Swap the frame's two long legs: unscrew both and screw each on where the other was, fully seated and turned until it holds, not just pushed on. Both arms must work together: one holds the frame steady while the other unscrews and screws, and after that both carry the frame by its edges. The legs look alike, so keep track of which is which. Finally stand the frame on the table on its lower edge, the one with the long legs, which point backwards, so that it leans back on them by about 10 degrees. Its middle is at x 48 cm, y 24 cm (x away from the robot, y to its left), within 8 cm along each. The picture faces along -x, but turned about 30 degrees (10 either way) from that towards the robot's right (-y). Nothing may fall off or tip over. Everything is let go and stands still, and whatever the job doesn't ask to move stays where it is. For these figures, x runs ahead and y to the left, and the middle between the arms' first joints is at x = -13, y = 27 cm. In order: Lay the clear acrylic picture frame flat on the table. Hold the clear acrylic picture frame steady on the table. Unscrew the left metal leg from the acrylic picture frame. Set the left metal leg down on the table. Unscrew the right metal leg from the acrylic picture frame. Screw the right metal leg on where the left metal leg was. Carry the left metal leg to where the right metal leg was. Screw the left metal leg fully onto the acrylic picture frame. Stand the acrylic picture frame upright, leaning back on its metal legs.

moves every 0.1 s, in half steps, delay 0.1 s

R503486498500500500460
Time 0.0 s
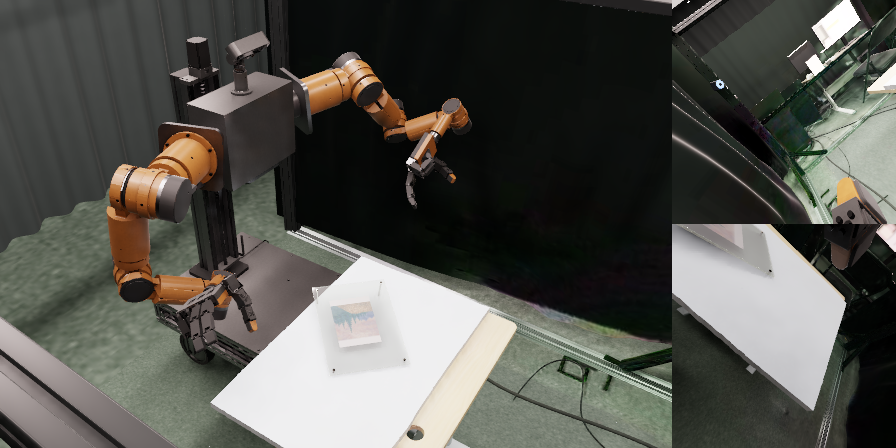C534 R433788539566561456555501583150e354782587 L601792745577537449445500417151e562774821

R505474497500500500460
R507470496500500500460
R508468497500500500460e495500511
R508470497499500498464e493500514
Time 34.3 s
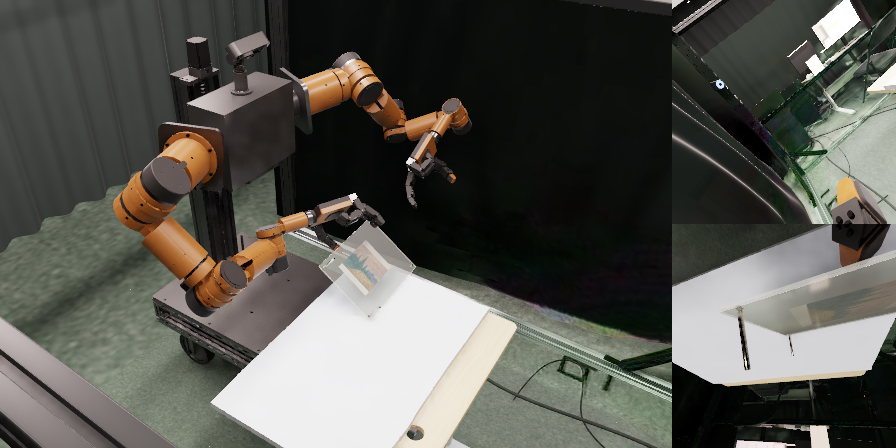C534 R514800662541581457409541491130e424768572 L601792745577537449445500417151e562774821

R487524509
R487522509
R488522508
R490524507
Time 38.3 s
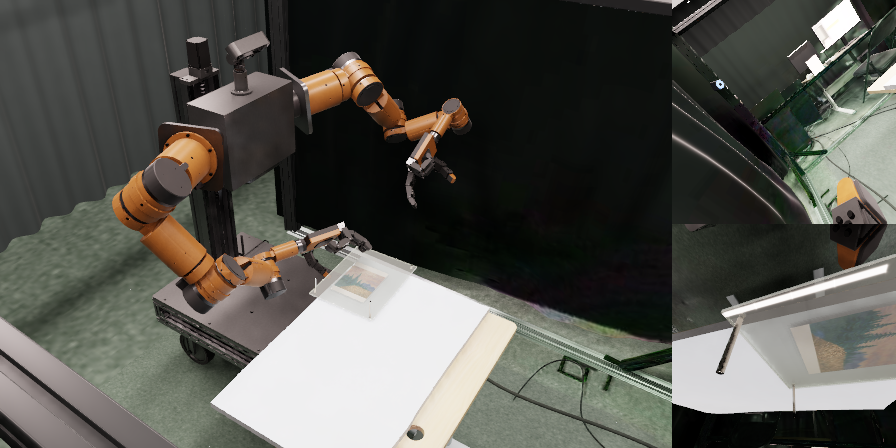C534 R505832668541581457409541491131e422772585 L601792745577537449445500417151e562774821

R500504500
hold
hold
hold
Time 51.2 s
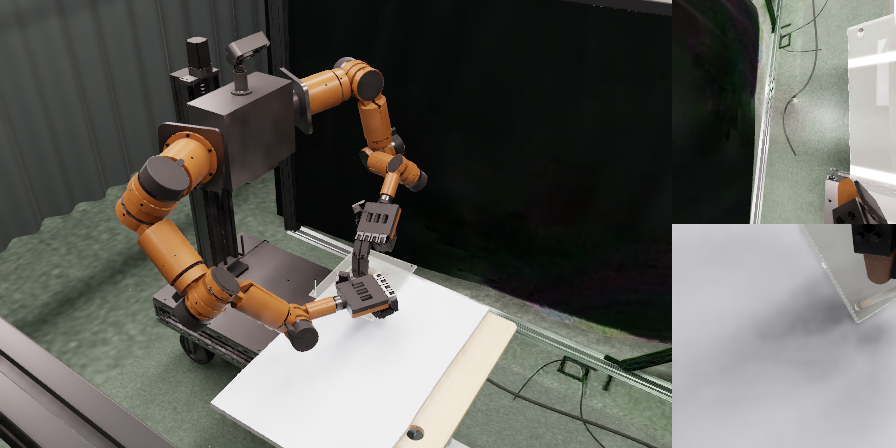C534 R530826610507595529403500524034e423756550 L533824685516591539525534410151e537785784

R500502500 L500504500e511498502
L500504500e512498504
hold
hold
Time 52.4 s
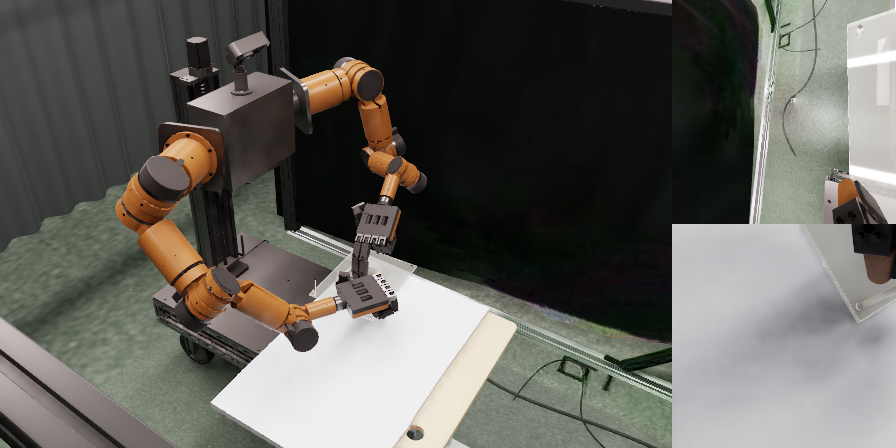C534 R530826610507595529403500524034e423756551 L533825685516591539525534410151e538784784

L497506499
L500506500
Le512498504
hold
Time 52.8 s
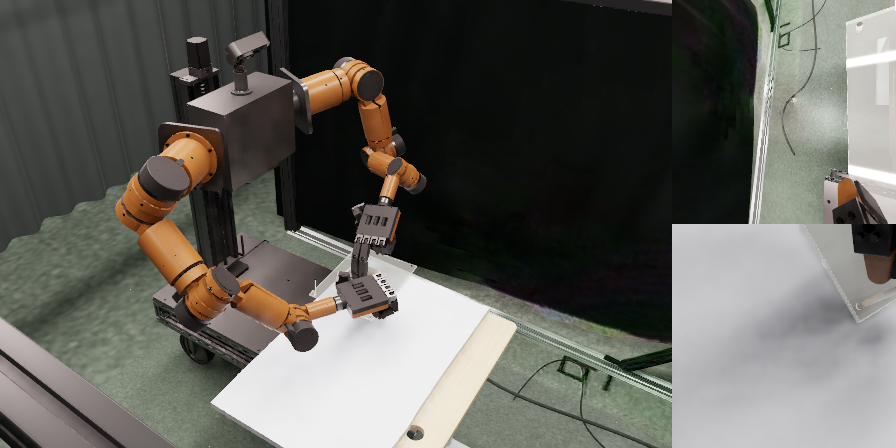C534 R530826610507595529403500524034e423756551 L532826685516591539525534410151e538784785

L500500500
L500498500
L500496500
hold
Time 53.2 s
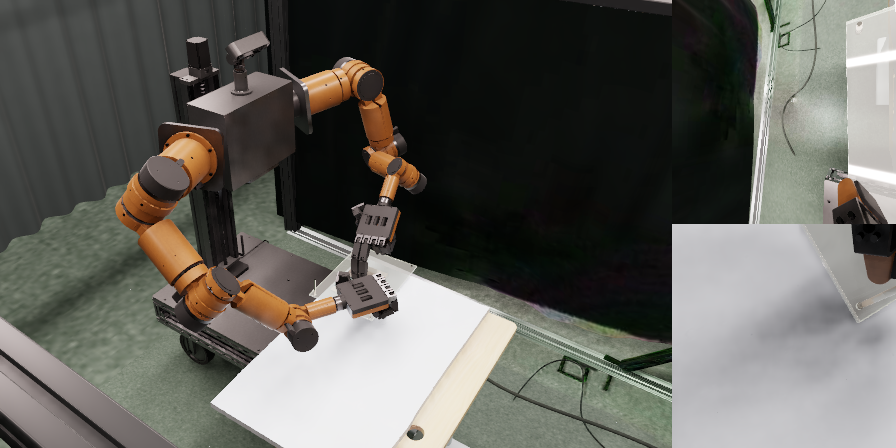C534 R530826610507595529403500524034e423756551 L532826685516591539525535410151e539784785

hold
L500502500
L500504500
L500504500
L500504500
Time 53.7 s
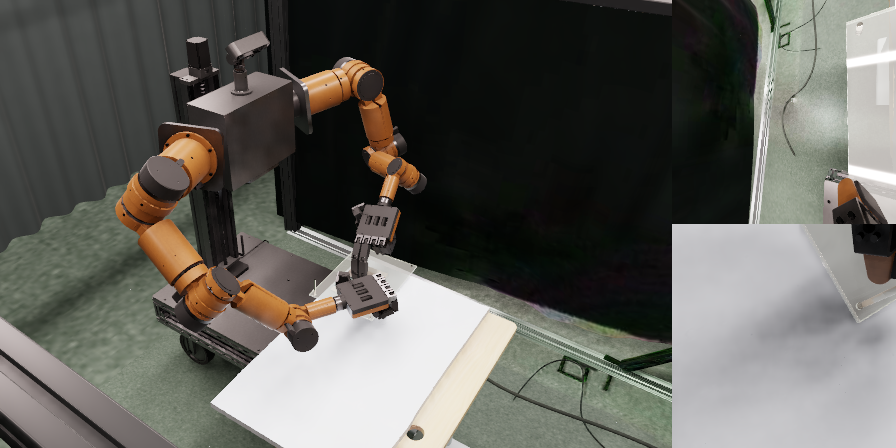C534 R530826610507595529403500524034e423756551 L532826685516591539525534410151e539784785

L500506500
L500506500
L498506501
L498506501
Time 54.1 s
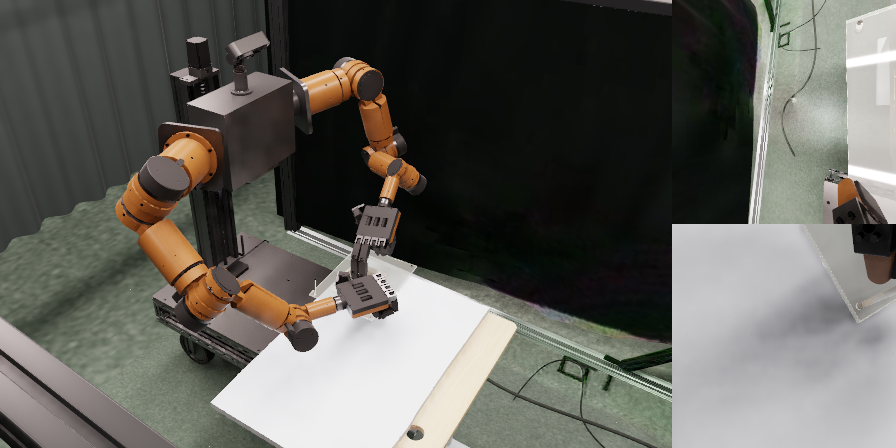C534 R530826610507595529403500524034e423756551 L533827685516591539525534410151e539784785

Le511498505
Le512498504
hold
hold
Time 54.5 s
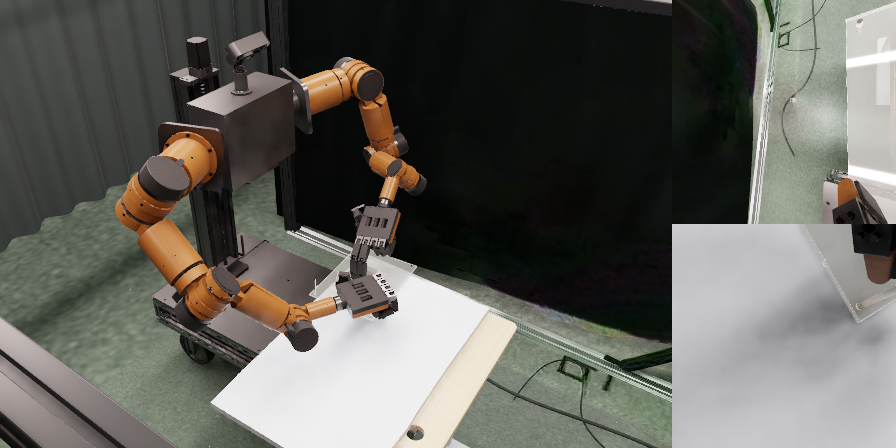C534 R530826610507595529403500524034e423757551 L533828685516591539525534410151e540784786

hold
R501500497500518500500
R501500497500534500500
R494500502504536502500
R494500502504536502500
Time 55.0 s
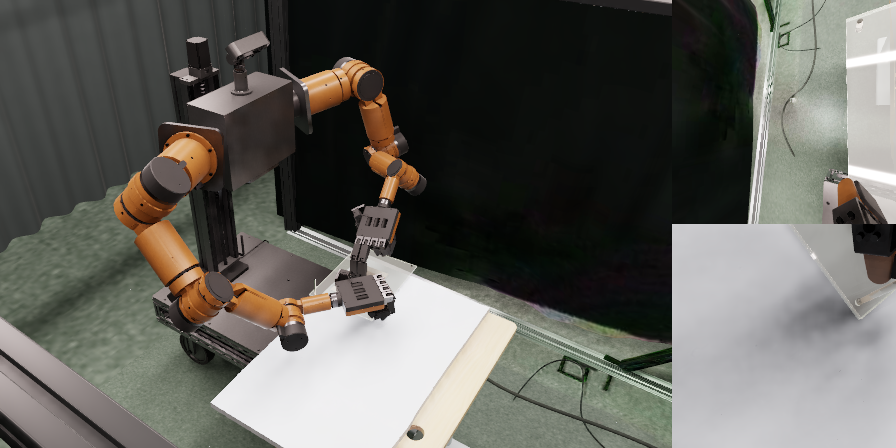C534 R530826608512596526408501540034e417762552 L533828685516591539525534410151e540784786

R497500502506536501500
R497500502504536499500
R495502503503536501500
R494502506503536501500
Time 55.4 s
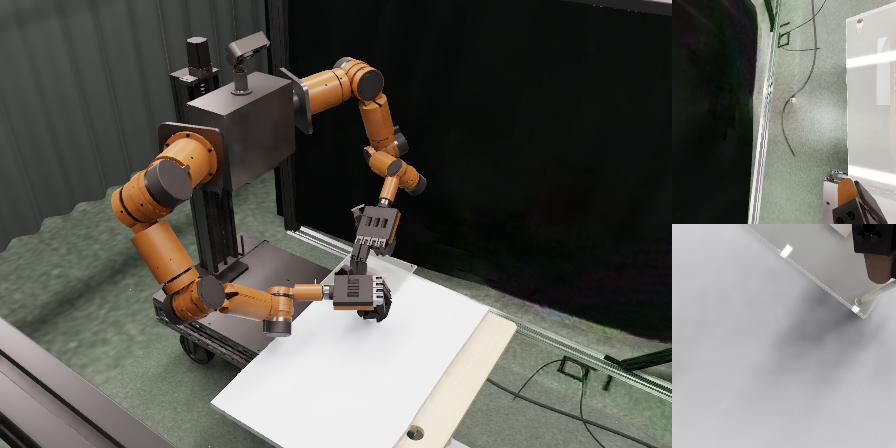C534 R530826607519596522423501564034e410772563 L533828685516591539525534410151e540784786

R496500505503536501500
R495500503503536501500
R496500505503536501500e518506577
R496500505503536501500e526498581
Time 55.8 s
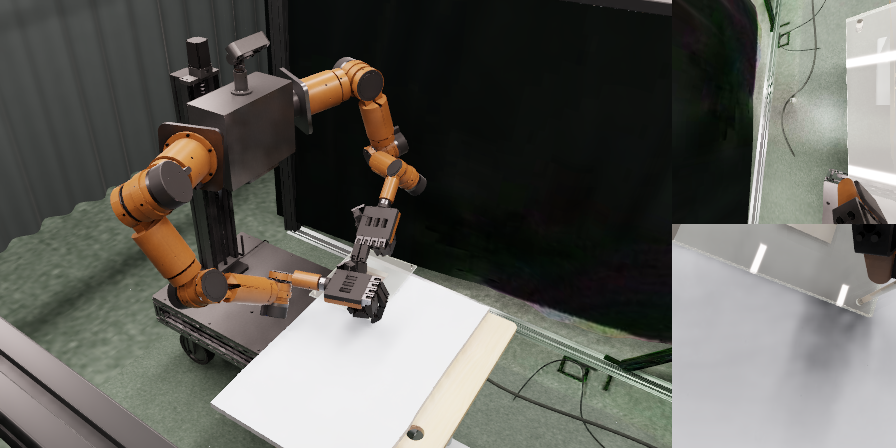C534 R529826606524596516445500584034e410778580 L533828685516591539525534410151e540784786

R497498507500534500500
R498500504500534500500
R499498506500518500500
R500498507
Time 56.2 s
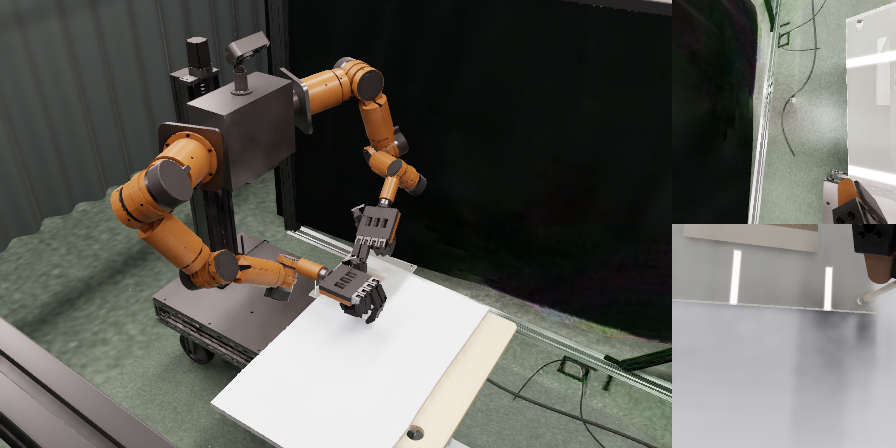C534 R528826607528596510468499595034e415776597 L533828685516591539525534410151e540784786

hold
hold
R504500499
R507498500
R507498500
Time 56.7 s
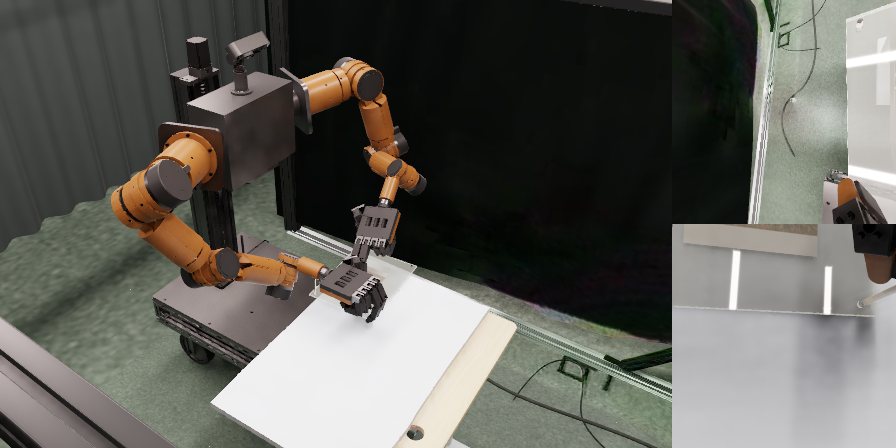C534 R529826607528596510469499595034e415775599 L533828685516591539525534410151e540784786

R506500501
R504500499
R503500501500500500485e512494492
R500500500500500500485e509496492
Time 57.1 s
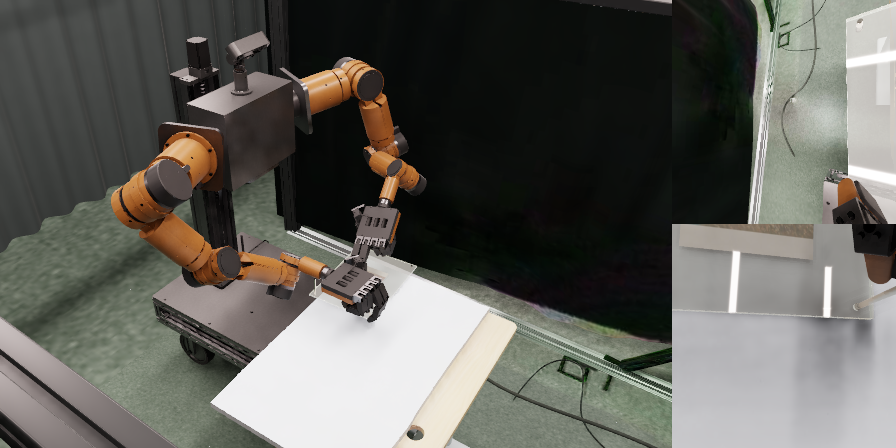C534 R530826607528596510469499595019e416775599 L532828685516591539525534410151e540784786

hold
hold
hold
R500502500500500500494
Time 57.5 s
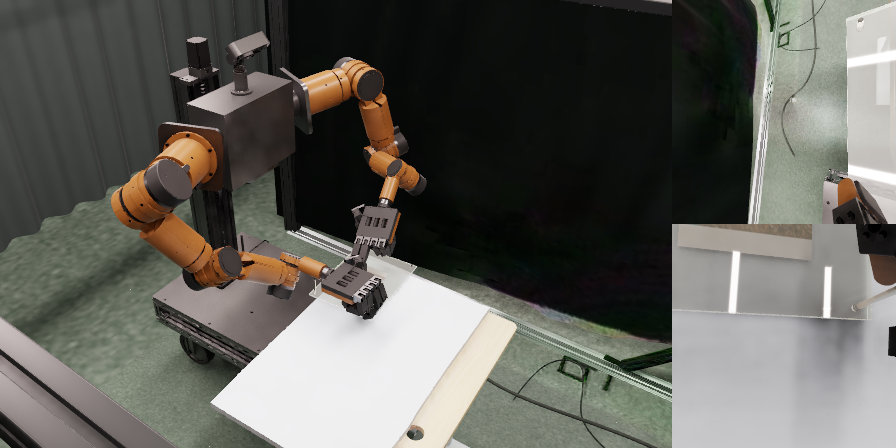C534 R530826607528596510469499595019e417774599 L532828685516591539525534410151e540784786

R500502500500500500494
R500504500
R500504500
R500504500
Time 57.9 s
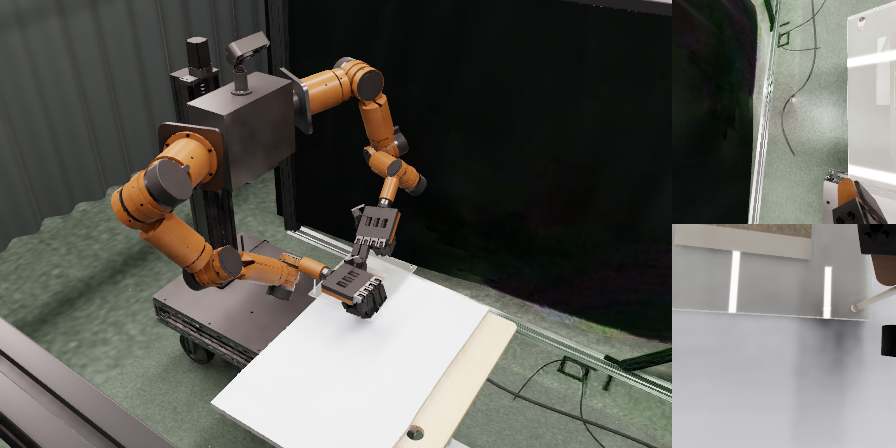C534 R530826607528596510469499595012e417774599 L532828685516591539525534410151e540784786

R500506500e511494495
R500506500e513492494
hold
R500502500500500500489
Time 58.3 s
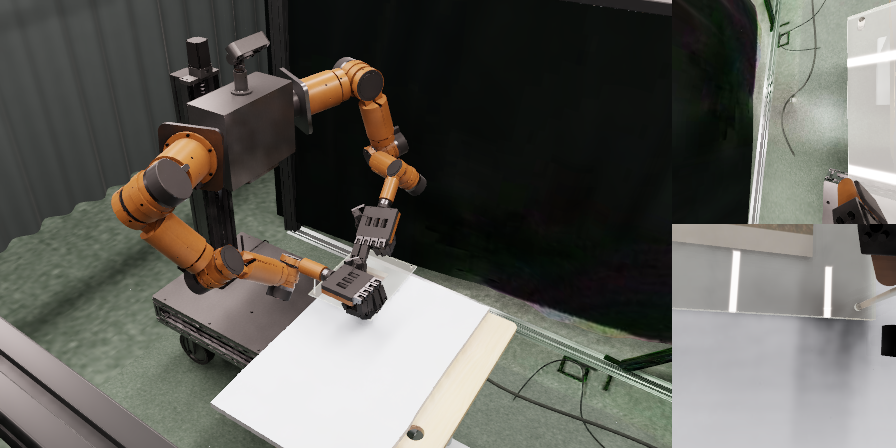C534 R530827607528596510468499595012e419774598 L532828685516591539525534410151e540784786

R500504500500500500489
R500506500
R500504500
hold
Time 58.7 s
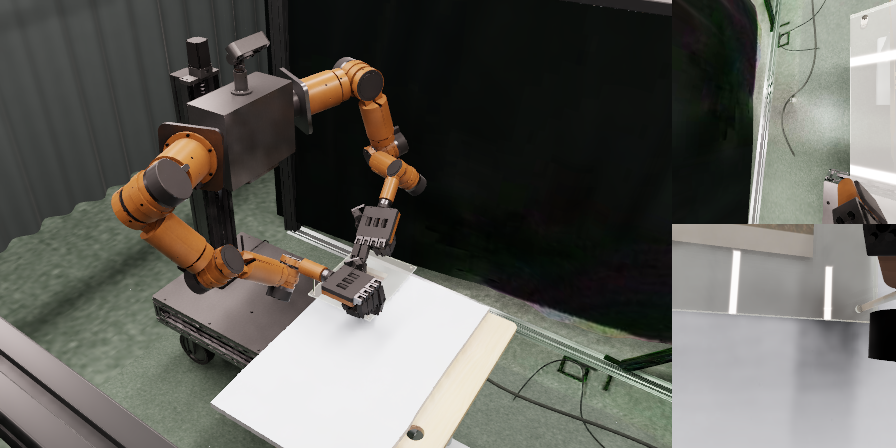C534 R530828607528596510468499595000e419773599 L532828685516591539525534410151e540784786

Re508496494
Re508496494
hold
hold
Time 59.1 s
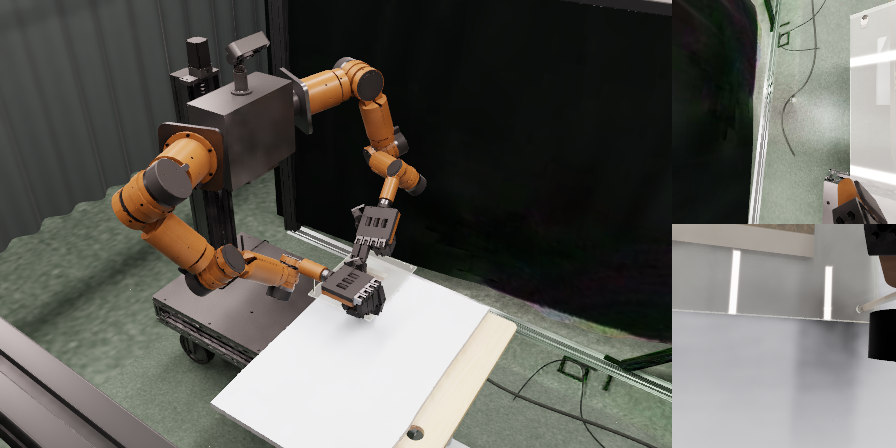C534 R530828607528596510468499595000e420773598 L532828685516591539525534410151e540784786

hold
hold
hold
hold
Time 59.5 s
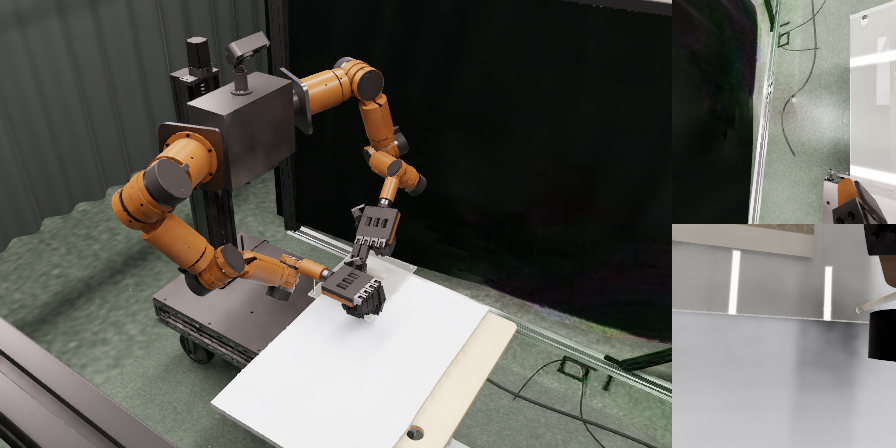C534 R530828607528596510468499595000e420773598 L532828685516591539525534410151e540784786

hold
R500498500500500500516
R500496500500500500516 L500502500
R499496498500500500521
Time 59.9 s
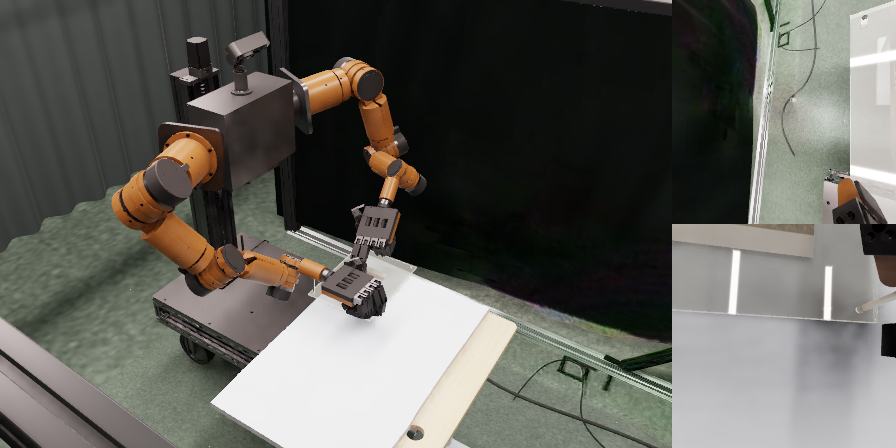C534 R530828607528596510468499595018e420773598 L532828685516591539525534410151e540784786

R498496497500500500511 L500502500
R496496498
R497496499 L500502500
R497498499500500500505e513494487
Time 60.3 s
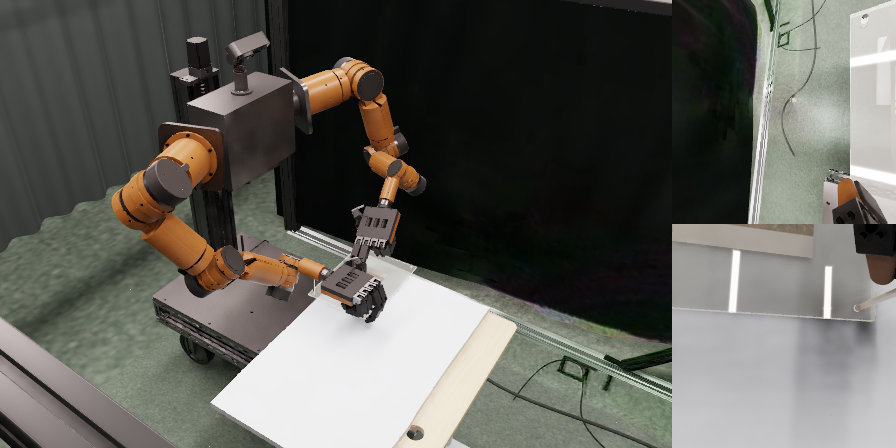C534 R529827607528596510468499595029e420773596 L532828685516591539525534410151e540784786

R496498498500500500505e513492484
R499496498
R496498498 Le513496505
R496496498 Le513496505
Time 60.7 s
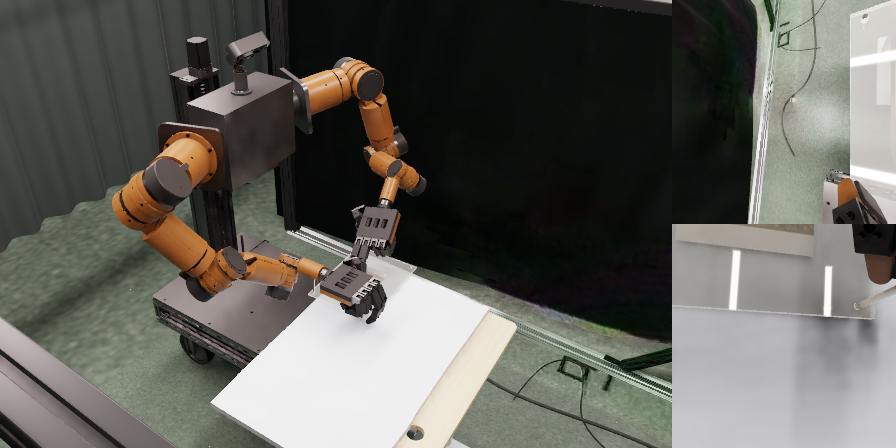C534 R529827606528596510468499595034e421772594 L532828685516591539525534410151e540784786

R496498498 L501502502
R497498499
R497498499
hold
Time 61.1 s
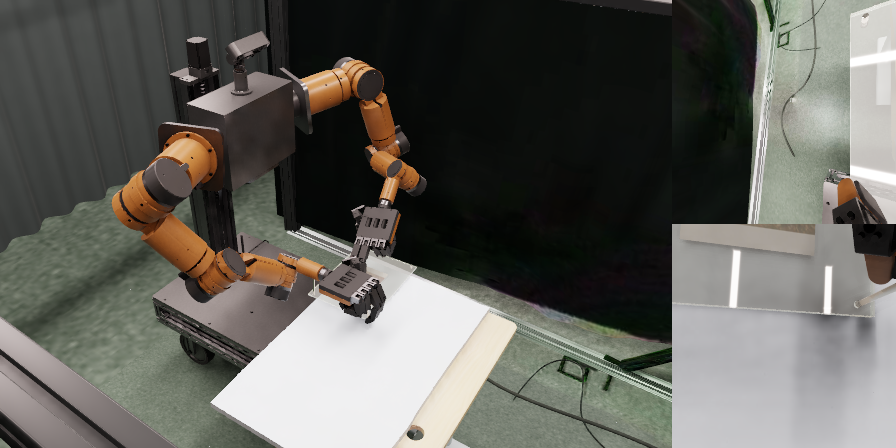C534 R528826606528596510468499595034e421772593 L532828685516591539525534410151e541784787

Re512492492 L500502500
Re512492492
hold
hold
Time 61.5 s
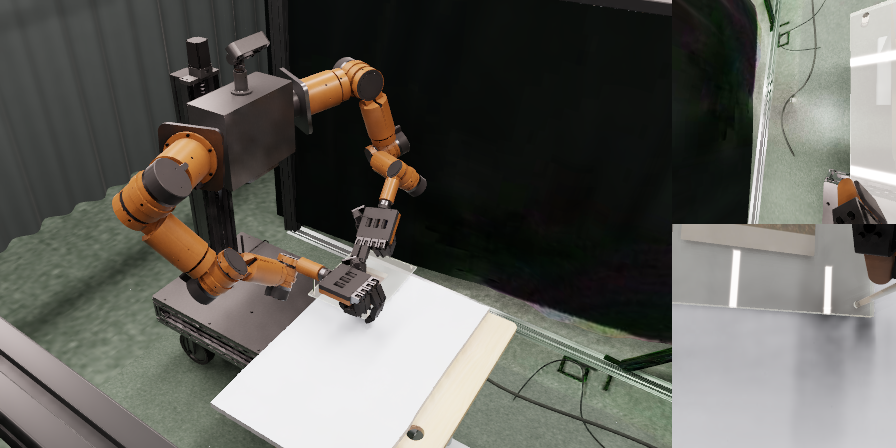C534 R528826606528596510468500595034e422772592 L533829685516591539525534410151e541784787

hold
hold
hold
hold
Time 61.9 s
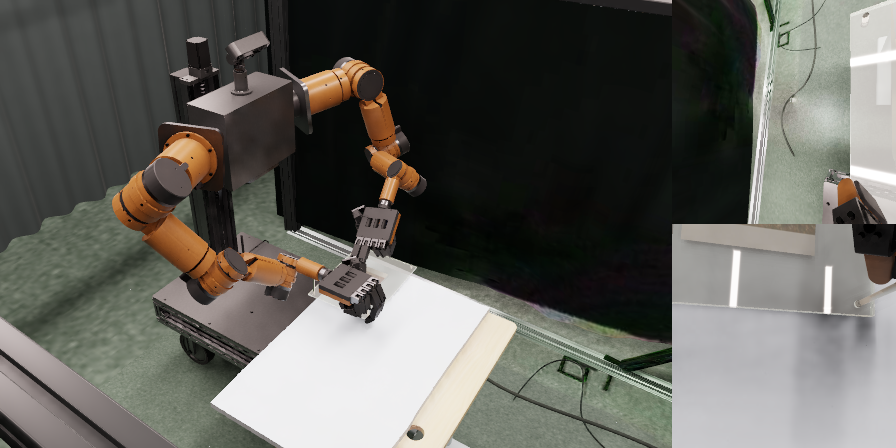C534 R528826606528596510468499595034e422772592 L533829685516591539525534410151e541784787

hold
hold
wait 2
R500498500500500500485
R500498500500500500485
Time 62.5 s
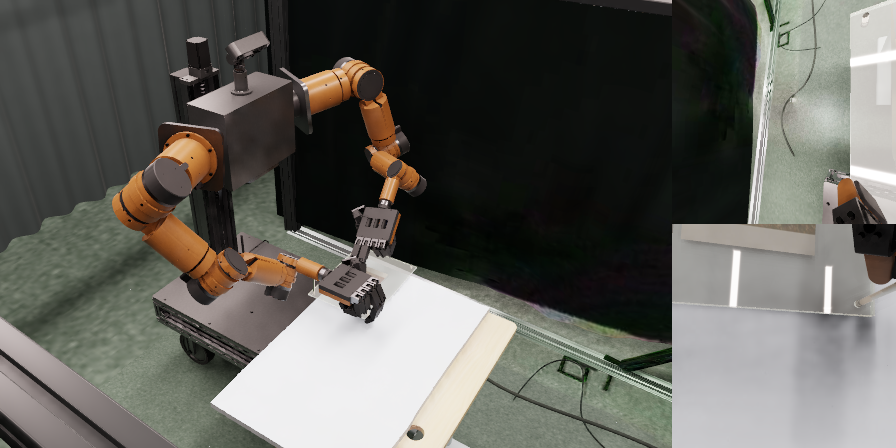C534 R528826606528596510468499595026e422772592 L533829685516591539525534410151e541784787

hold
hold
hold
R500502500500500500494
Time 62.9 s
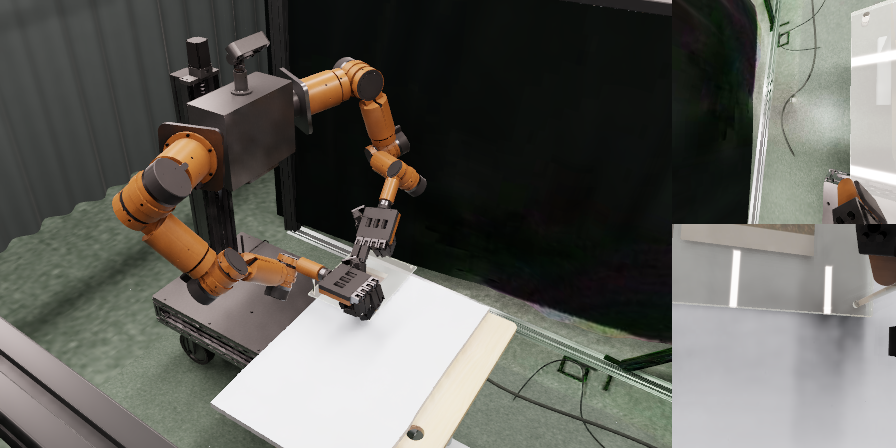C534 R528826606528596510468499595018e422772592 L533829685516591539525534410151e541784787

R500504500500500500494
R498506501
R500504500
R500504500
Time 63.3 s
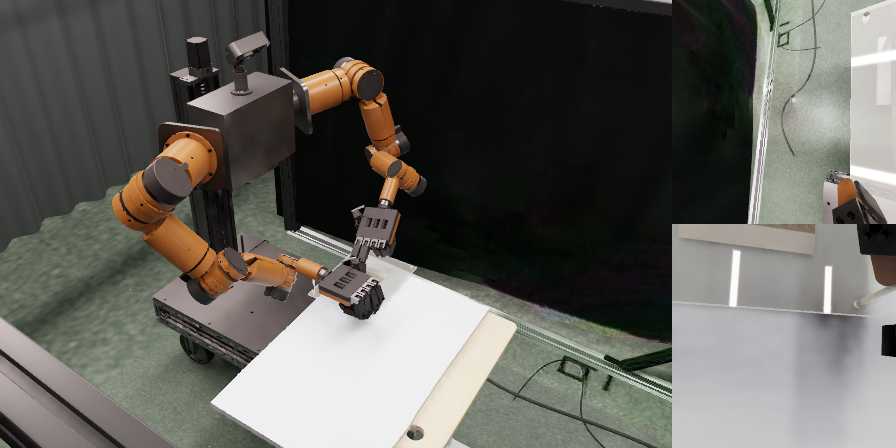C534 R528827606528596510468499595012e422772592 L532829685516591539525534410151e541784787

R500504500
R500506500e512492499
R500504500e512492497
R500500500499500498489
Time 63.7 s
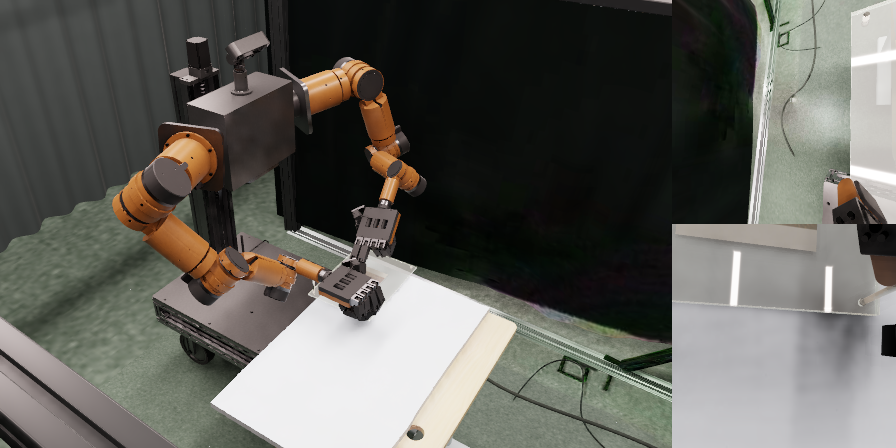C534 R528827606528596510468499595012e423771592 L532829685516591539525534410151e541784787

R500504500500500500489
R500506500
hold
hold
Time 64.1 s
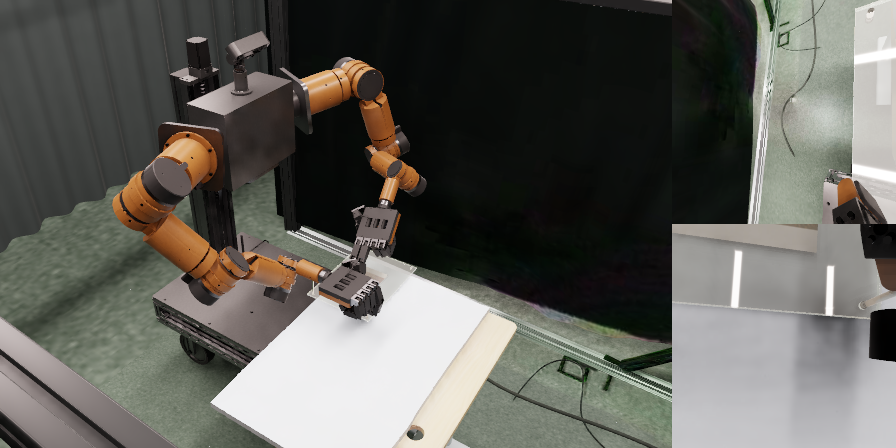C534 R528828606528596510468499595000e423771593 L532829685516591539525534410151e541784787

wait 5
R501502502
R499502503
hold
hold
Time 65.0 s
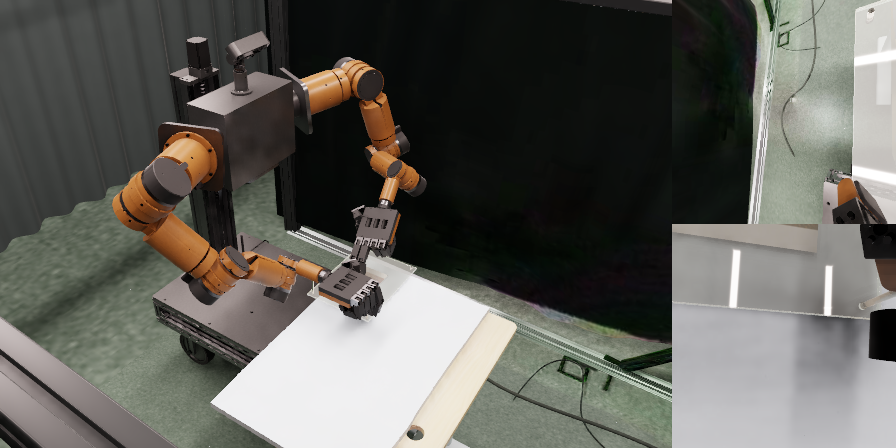C534 R528828606528596510469499595000e423771592 L532829685516591539525534410151e541784787

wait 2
R501500502500486500500
R502498503500470500500
R502500499500466500500
R502500499500468500500
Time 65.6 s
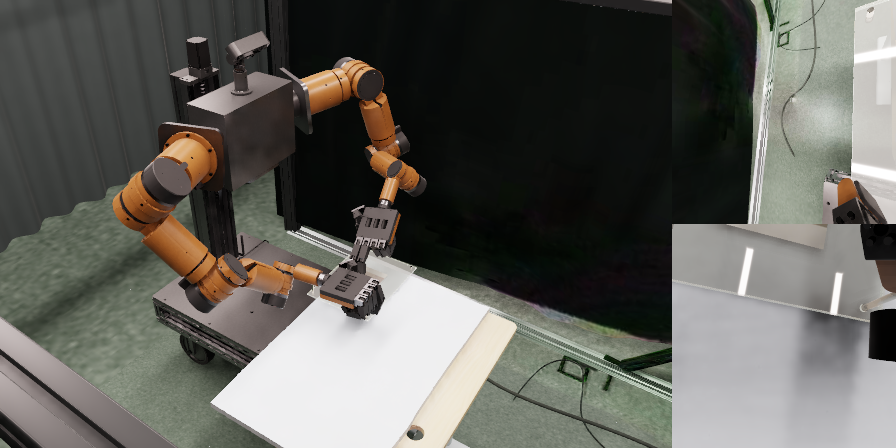C534 R528828607526596514454499589000e423770582 L532829685516591539525534410151e541784787

R501500497500468500500
R501498497500466500500
R501498497498466501500
R501500497498468501500
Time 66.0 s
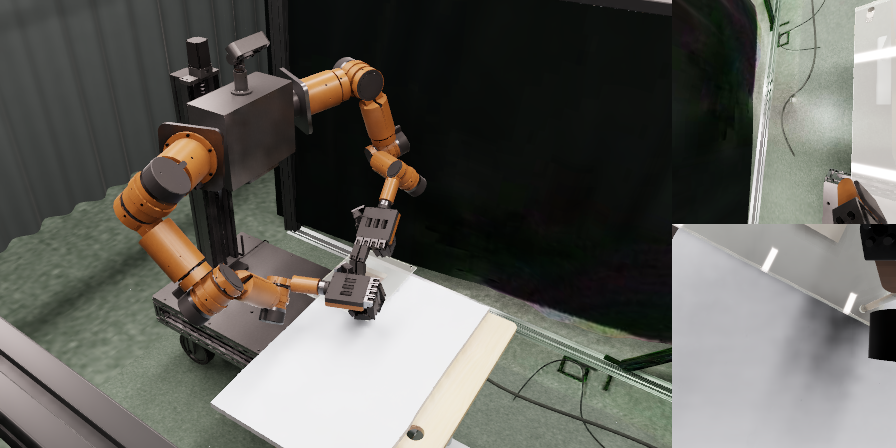C534 R528828608521596521433499574000e423765565 L532829685516591539525535410151e541784787

R501500497497468499500
R501498497497468499500
R501498497498468501500
R501498497498466501500
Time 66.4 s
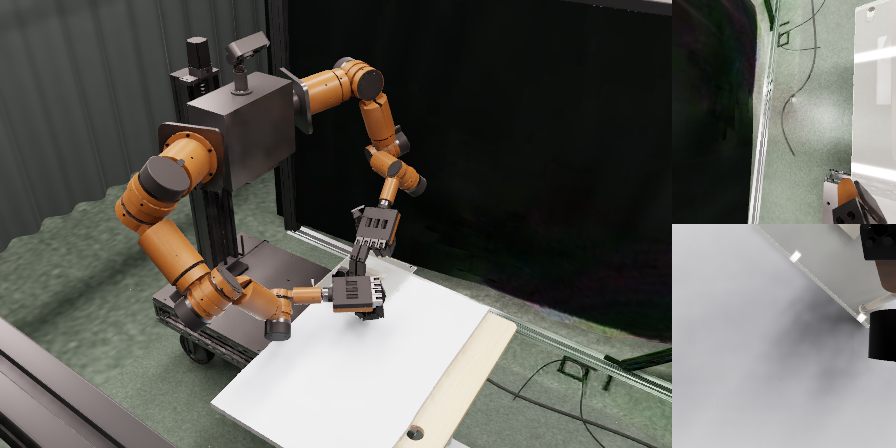C534 R528828609514596526416498554000e425758554 L532829685516591539525535410151e541784787

R502498496497466499500
R501500494497468499500
R501500497497468499500
R502498496496468498500
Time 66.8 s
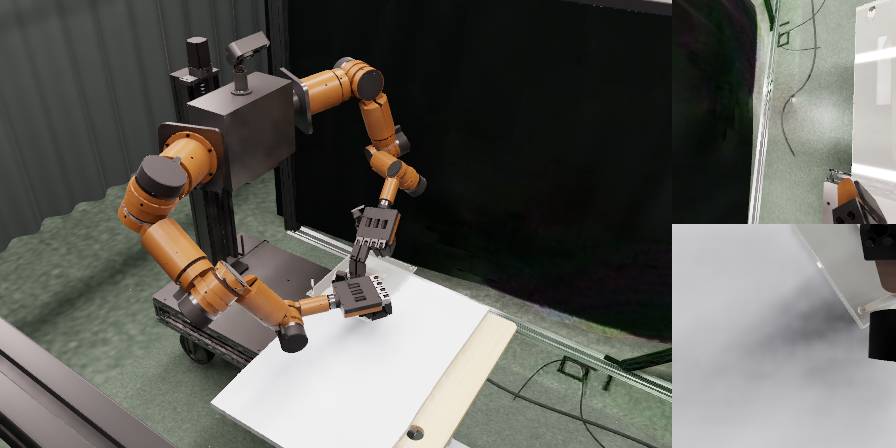C534 R527828610506595529405497530000e430750551 L532829685516591539525534410151e541784787

R502498496496468498500
R502500499497466499500
R502502499497482499500e507508517
Re493508500
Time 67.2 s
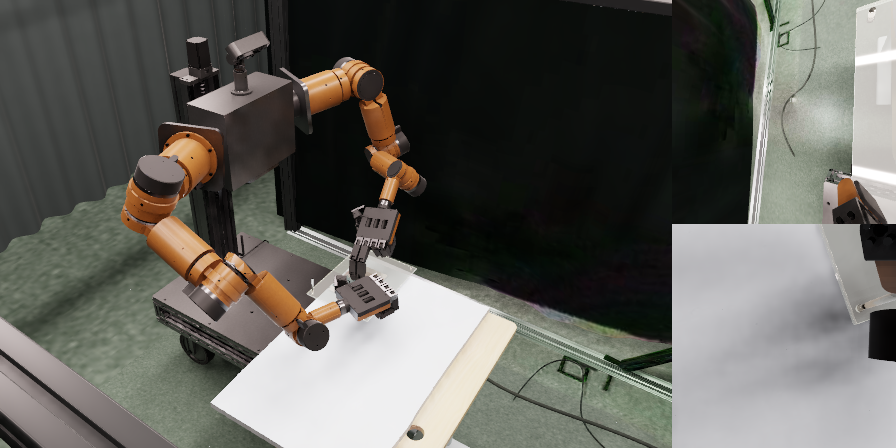C534 R527828610500596529400498507000e435747554 L532829685516591539525534410151e541784787

hold
hold
R500500500497500495500
R498500501492500491500
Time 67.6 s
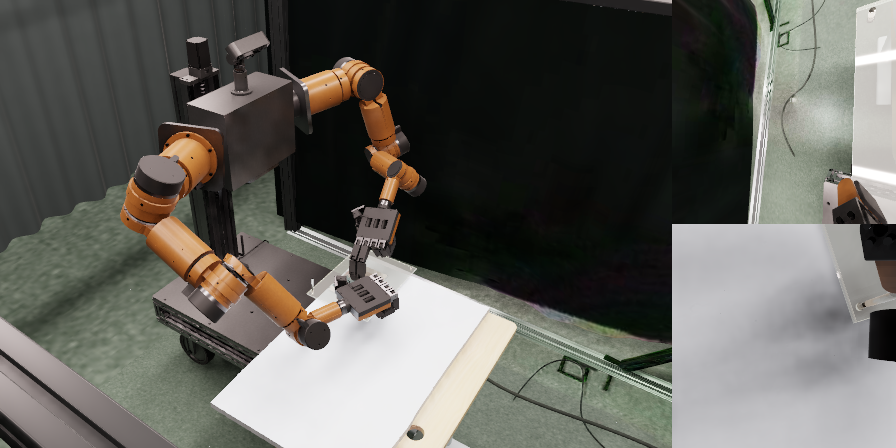C534 R527828610501596528400499506000e434748554 L532829685516591539525534410151e541784787

R498500501495500496500
hold
hold
hold
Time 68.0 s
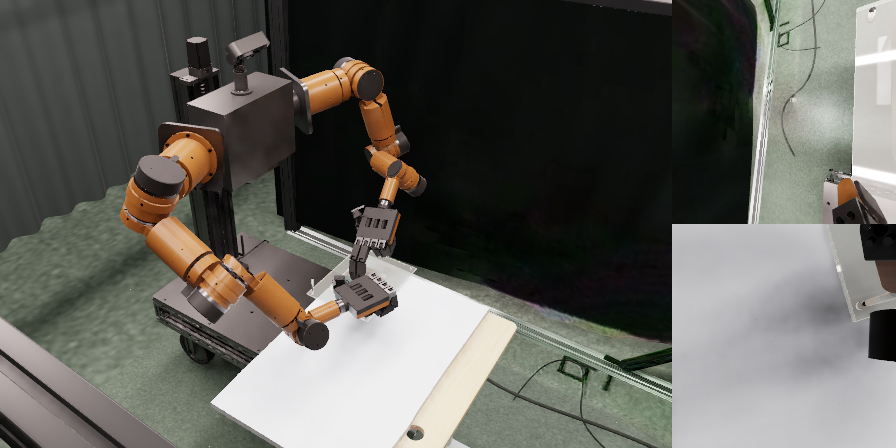C534 R527828611504597525400502506000e434748554 L532829685516591539525534410151e541784787

R498500501498500497500
R498500501497500492500
hold
hold
hold
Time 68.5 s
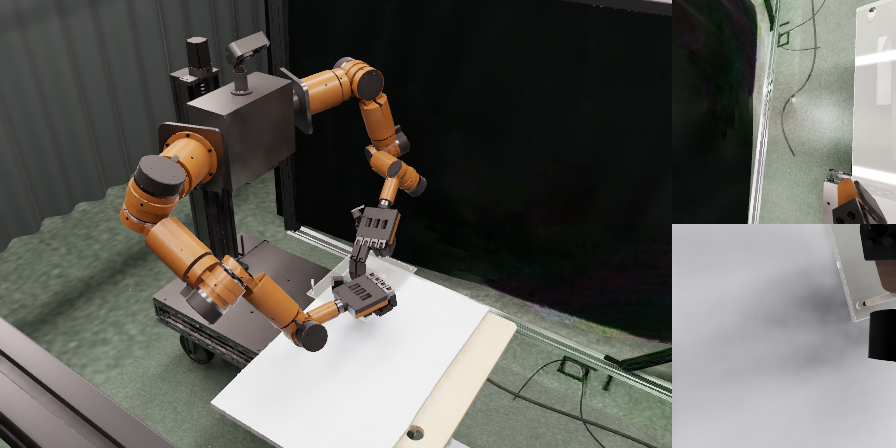C534 R527828611506597524400505506000e433749554 L532829685516591539525534410151e541784787

hold
R500498500
R500496500
R500496500
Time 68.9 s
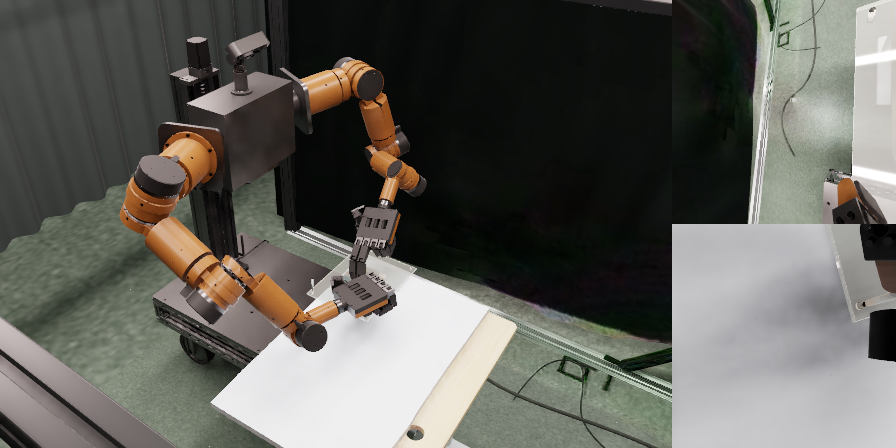C534 R527828611507597524400505506000e433749554 L532829685516591539525534410151e541784787

R500494500
R500494500
R500496500e489506491
R500496500e486508490
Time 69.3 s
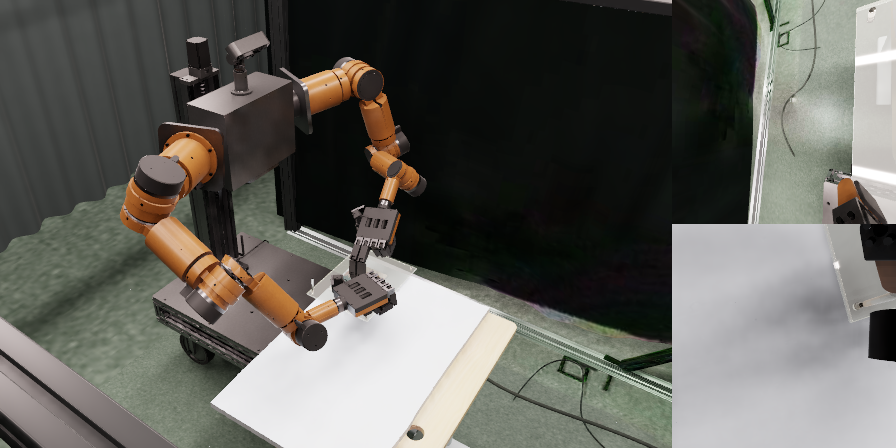C534 R527827611507597524400505506000e433748553 L532829685516591539525534410151e541784787

R502494499
R500494500
R500494500
R500496500
